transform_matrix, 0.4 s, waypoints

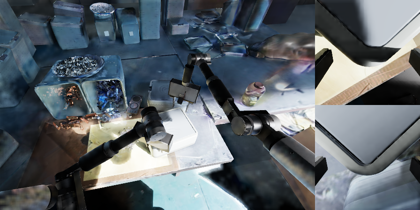R 708 -132 90, -11 7 -99, 41 91 1, 73. L 460 9 93, 10 -5 -99, -41 -91 0, 68. Base. Head 0 48. Camera 146 0 741, 67 0 -75, 0 -100 1
right matrix: -0.905 0.409 -0.112 0.708 0.404 0.912 0.066 -0.132 0.129 0.014 -0.992 0.090; gripper: 0.073
left matrix: 0.907 -0.408 0.103 0.460 -0.405 -0.913 -0.049 0.009 0.114 0.003 -0.993 0.093; gripper: 0.068
base: 0.000 0.000 0.000
head: 0.000 0.836

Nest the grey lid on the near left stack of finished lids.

right matrix: -0.904 0.413 -0.111 0.702 0.408 0.911 0.063 -0.132 0.127 0.011 -0.992 0.078; gripper: 0.072
left matrix: 0.907 -0.408 0.101 0.466 -0.406 -0.913 -0.041 0.007 0.108 -0.004 -0.994 0.079; gripper: 0.069
base: 0.000 0.000 -0.001
head: 0.000 0.833
